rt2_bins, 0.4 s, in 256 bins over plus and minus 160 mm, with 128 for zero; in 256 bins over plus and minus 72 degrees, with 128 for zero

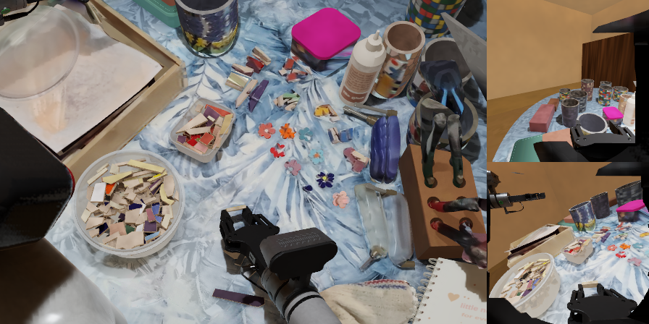R 303 -50 37, 31 83 -47, 80 -49 -35, 31. L 426 311 241, 92 -29 -27, -30 -95 1, 62. Camera 70 -263 959, 31 27 -91, 65 -76 0

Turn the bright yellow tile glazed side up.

0 127 129 113 119 95 141 132 128 128 128 128 128 128 0
